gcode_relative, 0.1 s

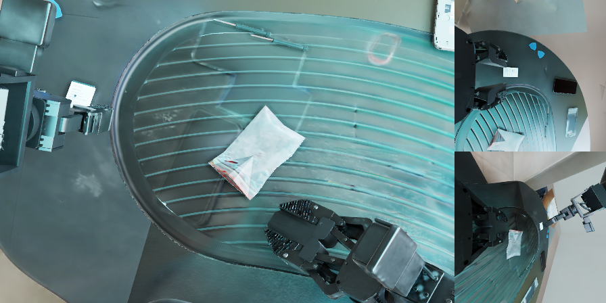R 266 -48 43, 47 71 -53, 84 -55 1, 0. L 417 211 45, 39 -11 -91, -26 -97 1, 45. Camera 147 3 838, 26 2 -97, -1 -100 -2

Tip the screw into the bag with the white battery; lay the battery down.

T1 G91 G1 X0.2 Y-0.2 Z-0.5 A-0.1 B0.0 C0.0 S0.0
T2 G91 G1 X1.2 Y1.8 Z-0.6 A0.1 B-0.3 C0.0 S46.0
